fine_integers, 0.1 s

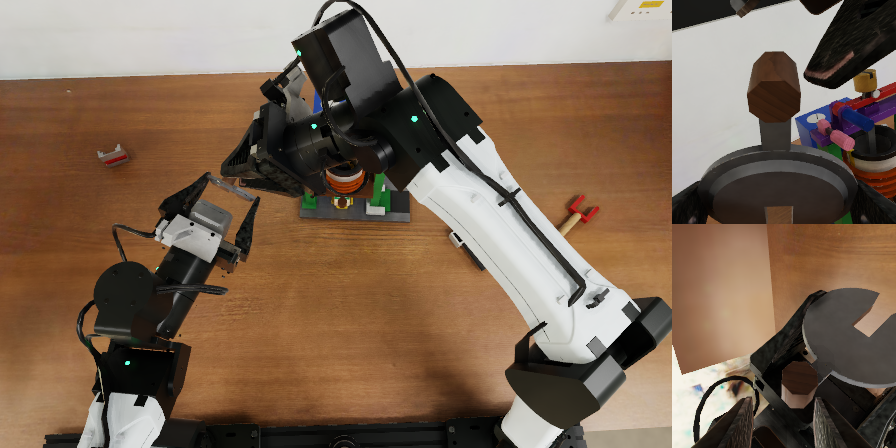R 315 132 344, 0 84 -54, -4 -54 -84, 30. L 324 158 273, 91 -42 -2, -41 -88 -24, 71. Camera 70 30 787, 37 -2 -93, -3 -100 1
31486,13174,34389,-21413,491,211,2968,32369,15841,27319,20303,-7139,20995,7093

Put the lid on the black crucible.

31691,14004,33207,-21591,734,341,3022,32482,16028,27397,20369,-7043,20992,3038
